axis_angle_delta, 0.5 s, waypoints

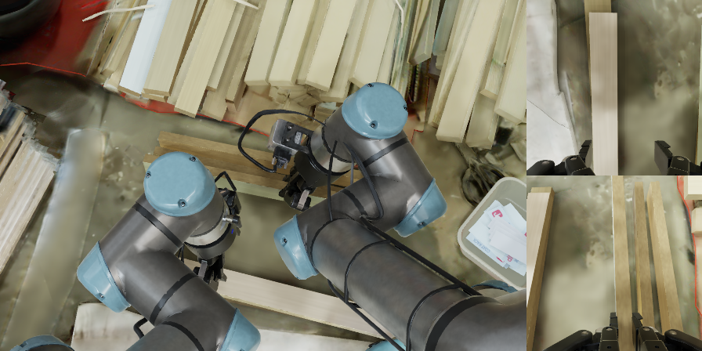R 356 -145 91, 14 31 -94, 87 -49 -4, 17. L 263 -17 129, 1 -15 -99, 85 -52 8, 68. Camera -106 28 1263, 39 -11 -92, -27 -96 0

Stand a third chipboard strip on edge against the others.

right position: -0.2 0.2 -5.1; rotation: -0.43 -0.90 0.04 2.3; gripper: 0.3
left position: -1.2 1.2 -0.5; rotation: 0.36 0.91 0.20 5.1; gripper: 6.8
